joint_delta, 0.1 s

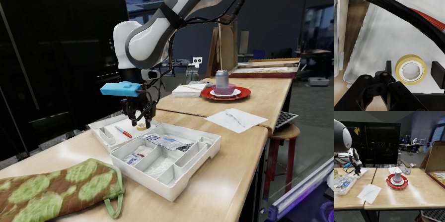R joints 18 26 20 -107 -13 131 103, 515 377 22, 0 0 -100, 86 52 0, 60. Camera -55 579 286, 82 -46 -35, -52 -85 -10

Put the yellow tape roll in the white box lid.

R497479506505510476494500
